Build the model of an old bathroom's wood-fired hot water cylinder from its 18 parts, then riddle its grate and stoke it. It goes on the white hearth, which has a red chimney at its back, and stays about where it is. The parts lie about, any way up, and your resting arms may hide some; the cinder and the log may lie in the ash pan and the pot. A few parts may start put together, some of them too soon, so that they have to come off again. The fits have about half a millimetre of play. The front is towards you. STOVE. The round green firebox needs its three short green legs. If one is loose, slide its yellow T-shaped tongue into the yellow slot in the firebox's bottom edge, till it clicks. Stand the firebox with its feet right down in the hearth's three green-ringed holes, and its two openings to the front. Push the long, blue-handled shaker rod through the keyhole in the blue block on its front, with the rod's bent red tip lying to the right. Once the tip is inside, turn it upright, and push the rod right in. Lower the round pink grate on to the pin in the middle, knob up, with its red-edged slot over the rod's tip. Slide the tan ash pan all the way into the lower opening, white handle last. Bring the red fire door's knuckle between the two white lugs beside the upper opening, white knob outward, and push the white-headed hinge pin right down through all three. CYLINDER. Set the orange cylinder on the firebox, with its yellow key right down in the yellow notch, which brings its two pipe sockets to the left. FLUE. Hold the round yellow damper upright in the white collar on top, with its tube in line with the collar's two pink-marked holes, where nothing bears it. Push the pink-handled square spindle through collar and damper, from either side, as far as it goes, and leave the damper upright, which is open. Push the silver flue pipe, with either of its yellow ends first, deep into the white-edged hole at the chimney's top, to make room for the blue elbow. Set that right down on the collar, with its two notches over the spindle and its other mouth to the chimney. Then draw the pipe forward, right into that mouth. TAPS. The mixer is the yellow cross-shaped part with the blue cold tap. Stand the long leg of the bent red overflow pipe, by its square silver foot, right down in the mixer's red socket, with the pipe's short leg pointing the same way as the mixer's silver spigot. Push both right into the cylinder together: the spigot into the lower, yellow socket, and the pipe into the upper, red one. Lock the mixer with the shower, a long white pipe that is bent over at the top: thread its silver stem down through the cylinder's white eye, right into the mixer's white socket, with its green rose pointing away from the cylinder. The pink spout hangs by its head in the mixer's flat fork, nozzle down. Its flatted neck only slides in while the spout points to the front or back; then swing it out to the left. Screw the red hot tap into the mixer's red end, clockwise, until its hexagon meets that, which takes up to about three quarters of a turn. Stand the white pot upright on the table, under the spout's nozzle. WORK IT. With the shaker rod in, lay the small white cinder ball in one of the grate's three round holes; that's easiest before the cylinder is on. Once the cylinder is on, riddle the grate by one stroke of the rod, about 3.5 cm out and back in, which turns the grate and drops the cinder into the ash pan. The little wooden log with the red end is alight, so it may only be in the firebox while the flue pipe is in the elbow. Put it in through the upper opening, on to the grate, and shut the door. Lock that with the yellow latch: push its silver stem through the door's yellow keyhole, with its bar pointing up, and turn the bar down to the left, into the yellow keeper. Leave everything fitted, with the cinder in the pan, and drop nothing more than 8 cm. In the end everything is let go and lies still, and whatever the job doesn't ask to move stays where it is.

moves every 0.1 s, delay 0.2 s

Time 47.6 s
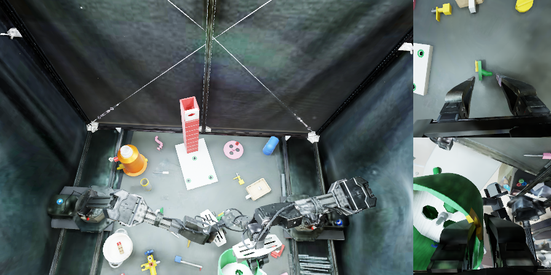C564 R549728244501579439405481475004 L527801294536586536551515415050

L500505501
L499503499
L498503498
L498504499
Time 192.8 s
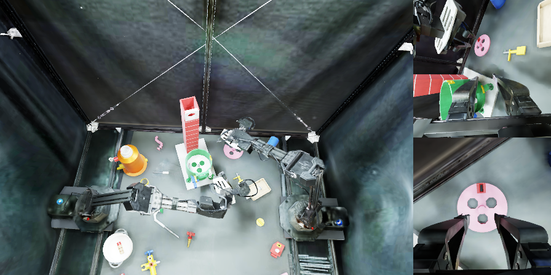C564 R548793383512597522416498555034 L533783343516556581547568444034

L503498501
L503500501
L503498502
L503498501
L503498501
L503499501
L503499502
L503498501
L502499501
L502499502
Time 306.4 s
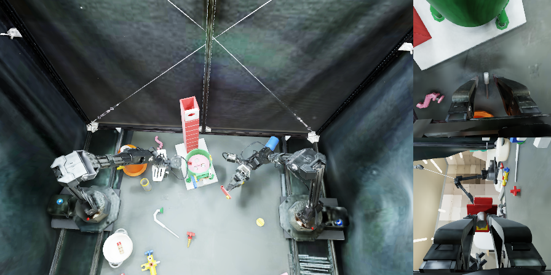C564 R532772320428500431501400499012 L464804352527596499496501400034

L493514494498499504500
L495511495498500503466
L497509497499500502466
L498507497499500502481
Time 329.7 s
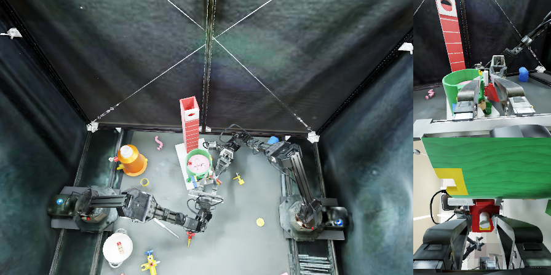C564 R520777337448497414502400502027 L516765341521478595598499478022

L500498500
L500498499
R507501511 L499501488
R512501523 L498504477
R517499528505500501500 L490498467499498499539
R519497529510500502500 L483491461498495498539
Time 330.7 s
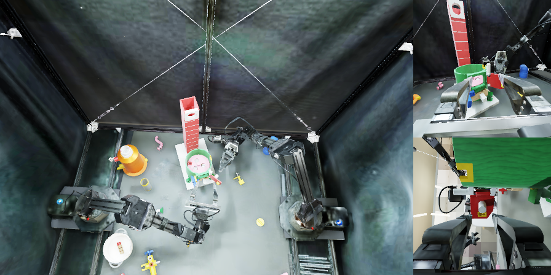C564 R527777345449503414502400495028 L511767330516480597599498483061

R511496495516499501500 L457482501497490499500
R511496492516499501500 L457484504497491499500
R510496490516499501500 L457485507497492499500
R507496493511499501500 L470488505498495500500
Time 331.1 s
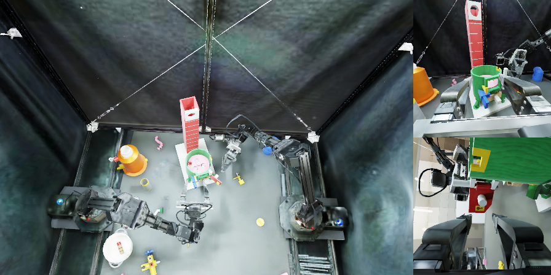C564 R529776344451518415504403477028 L498762331504484599600497496062

R507497489511498500500 L470490506498495500500
R509497486513498501500 L464491508498494500500
R509496483515498501500 L458489511498493499500
R509496480516498501500 L457490512498492499500
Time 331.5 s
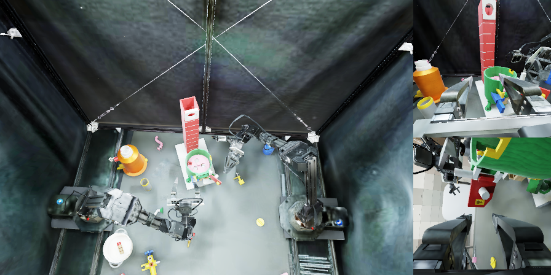C564 R532776341452530418505407463028 L487760334497488599600496503062

R510496478516498501500 L455491514498492500500
R510496477516497501500 L455493515498492500500
R510497476516497501500 L455494515498493500500
R510497475516498501500 L455496515498493501500
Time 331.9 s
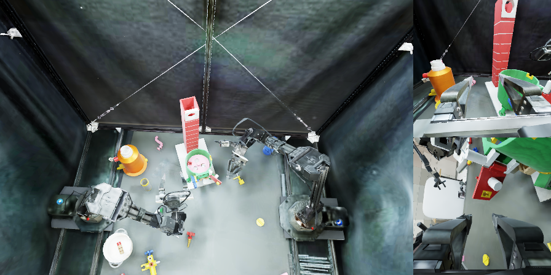C564 R535774335453545424507416446028 L473757338488491599599495511062

R510497474515498501500 L456497515498493501500
R511497473515498500500 L456498515497493501500
R511498472515498500500 L456499515497493501500
R510497472515499500500 L456499514498493501500
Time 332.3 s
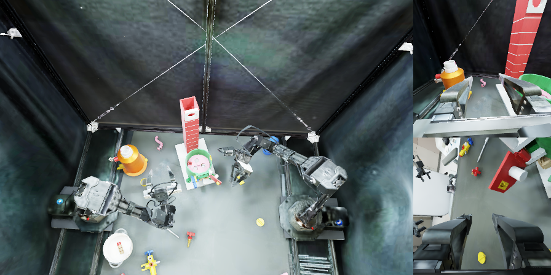C564 R538772327454558433509428431028 L459756343480494598598495519062

R510499472514499499500 L456501514498493501500
R510499472515499500500 L455502514498492501500
R510499472515499500500 L455503513498492501500
R510499472514499500500 L455505512498492501500
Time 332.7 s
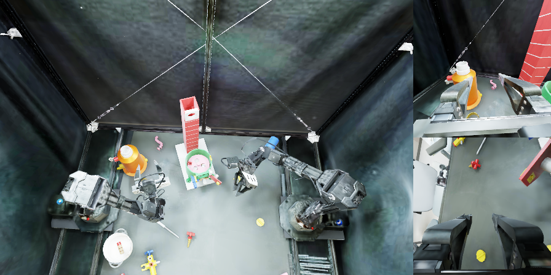C564 R541770317454569444511442419028 L445756348473498596596495527062

R510499472514499499500 L455507512497492502500
R510499473515499499500 L455507511497492502500
R511499469517498500500 L471505507499495502500
R512499468519498500500 L486502503500498502500
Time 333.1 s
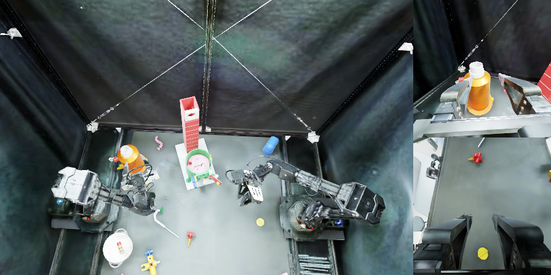C564 R544767308454578457513458410028 L431758353464501593593495536062

R509501476514498500500 L495501501
R507501480513497500500 L495501500
R506502485513499500500 L496501500500500503500
R506502483512498500500 L496500500
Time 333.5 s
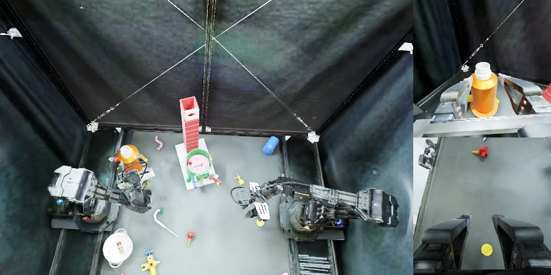C564 R548765297455585472515476404028 L427759354461502592592495539062

R503503489509498500500 L495500500
R501502493508499500500 L495500500
R501502494507500500500 L496501500
R501501492507499500500 L496501500
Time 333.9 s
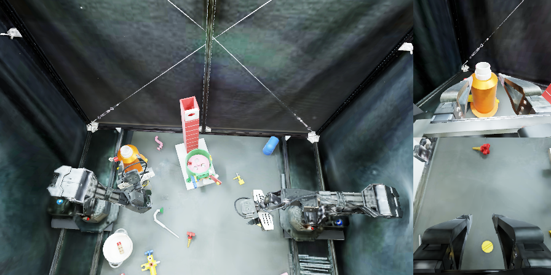C564 R550764292454587482517488402028 L427759354461503592592495539062

R500501493506499500500 L496501500
R499501494506499500500 L496501500500500503500
R498500494506499500500 L496501500500500503500
R497500496504500500500 L497500500
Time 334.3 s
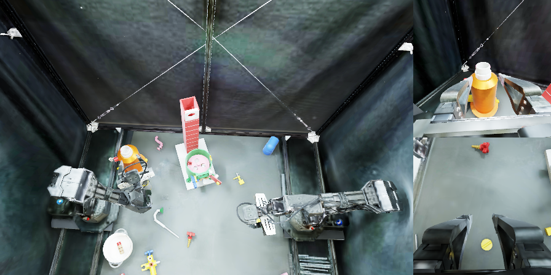C564 R551763290454588487517494402028 L427759354461503592592495539062

R497501498 L497500500
R496503501 L497500500
R496502500 L497500500
R496502500 L498500500
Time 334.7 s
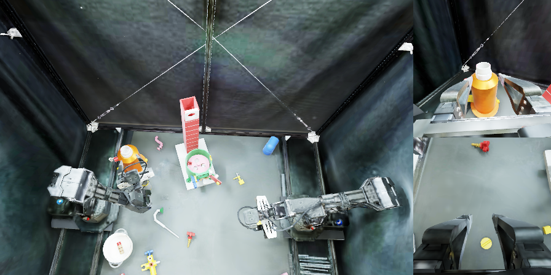C564 R552763289454588491517499402028 L427759354461502592592496539062

R496503500 L498500500
R497503500
R497503500 L498500500
R496503500
R497503500
R497503500
R497503500
R497504500
R497504500
R496503500
R496503500
R496503500 L496500508
R497504500 L491500515500499500500
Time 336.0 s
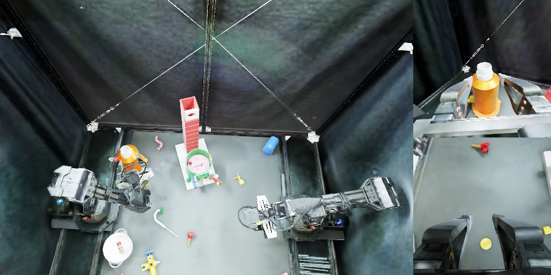C564 R552763289453588491517499402028 L426759354461502592592497539062

R497503500 L490500516
R497504500 L491500515
R496504500 L494500513
R496503500 L494500511
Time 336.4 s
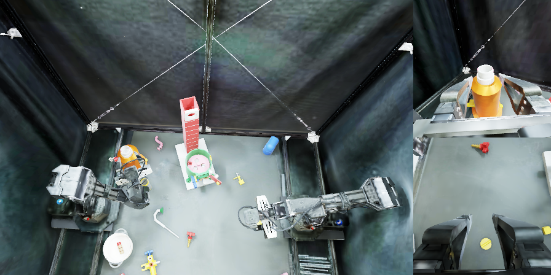C564 R552763289453588491517499402028 L424759358461501592592498539062

R497504500 L495500510
R496504500 L495500509
R497504500 L496500509
R497504500 L495500508
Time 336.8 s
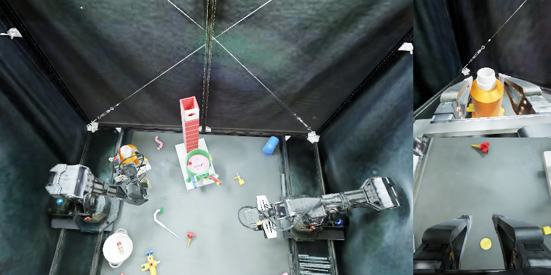C564 R552763289453588491517499402028 L422759362461501592592498539062

R497503500 L497500505
R496504500 L500501502
R497504500
R497504500
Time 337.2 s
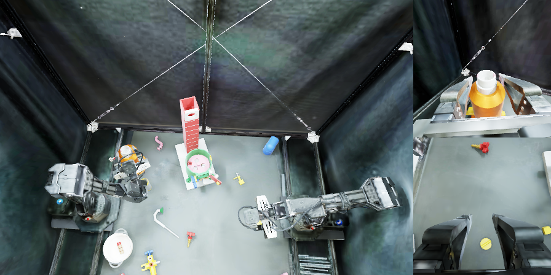C564 R552763289453588491517499402028 L421759364461501592592498539062

R497504500
R496503500
R497504500
R497504500
R496504500
R496504500
R496503500
R497504500
R497504500
R496503500
R497504500
R496504500 L500499500501500500460
R497504500 L499500500500500500460
R497504500 L500500500500500500460
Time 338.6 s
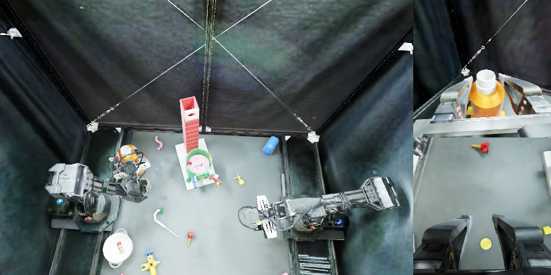C564 R552763289453588491517499402028 L421759364461501592592498539055

R497504500 L500500500500500500460
R496503500 L500500500500500500460
R496503500 L500500500500500500460
R496503500
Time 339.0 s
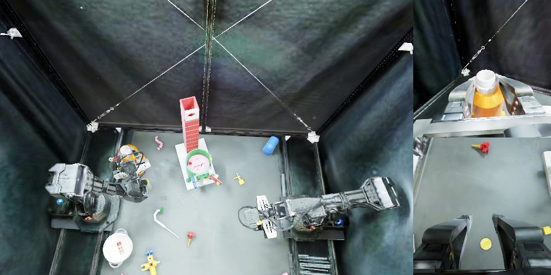C564 R552763289453588491517499402028 L421759364460501592592498540042

R497504500
R496504500
R496503500
R497504500
R497503500
R497503500
R496503500
R496504500
R497504500
R496503500
R497504500
R496503500
R497504500
R496503500
R497504500
R497504500 L501485500
R497503500 L502470500
R496504500 L508456500
R496504500 L513451499502501498490
R497503500 L520448498502502497490
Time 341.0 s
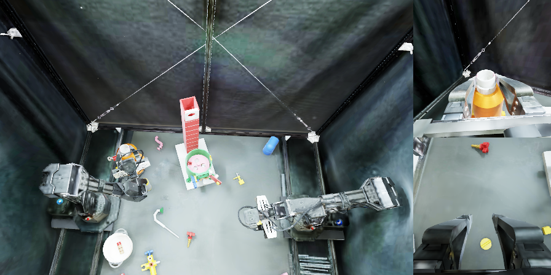C564 R552763289453588491517499402028 L421755364460502592592500540042

R497503500 L524445498502502498490
R497504500 L532447497502503498490
R497504500 L537449497502503498490
R496504500 L544454496502504499490
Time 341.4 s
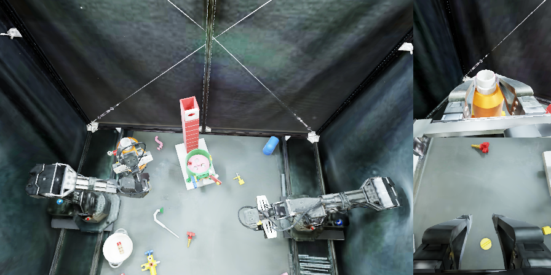C564 R552763289453588491517499402028 L428737364460502592592500540042

R497504500 L549457495502504499490
R497503500 L552460495502504499490
R497504500 L554461495502504498490
R496504500 L553462495502503498490
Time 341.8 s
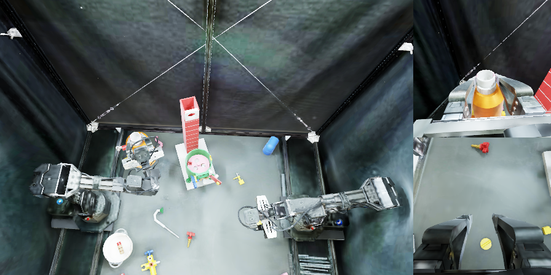C564 R552763289453588491517499402028 L442722363462502592592500538042

R497504500 L553462494502503498490
R497504500 L534472495502503498490
R496504500 L514483497502503497490
R497504500 L503489498502502498490
